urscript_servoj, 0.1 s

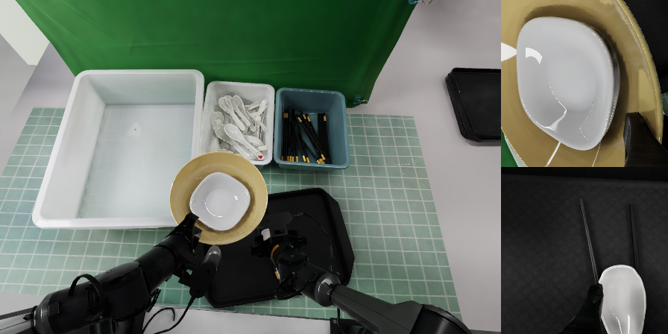R joints 54 89 -39 -50 26 84, 239 -86 49, 48 11 -87, 25 -97 2, 62. L joints -66 64 -56 30 61 42, 193 99 226, 55 -22 -81, -71 38 -59, 5. Camera 63 -19 845, 44 1 -90, 6 -100 2
servoj([0.9426, 1.5587, -0.6755, -0.8737, 0.4552, 1.4592]) # right
rq_move(98) # right
servoj([-1.1480, 1.1109, -0.9713, 0.5217, 1.0568, 0.7322]) # left
rq_move(241) # left

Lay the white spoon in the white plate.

servoj([0.9545, 1.6124, -0.6727, -0.9665, 0.4257, 1.5660]) # right
rq_move(97) # right
servoj([-1.1494, 1.1118, -0.9902, 0.5407, 1.0388, 0.7099]) # left
rq_move(255) # left
